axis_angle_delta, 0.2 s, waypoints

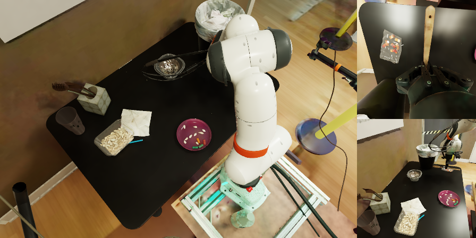R 392 -366 126, 0 -1 -100, -12 99 -1, 14. Camera -17 362 1152, 35 -30 -89, -64 -77 0

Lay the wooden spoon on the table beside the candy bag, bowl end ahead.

position: 1.0 -1.5 -4.5; rotation: 0.10 0.10 -0.99 4.0; gripper: 0.0
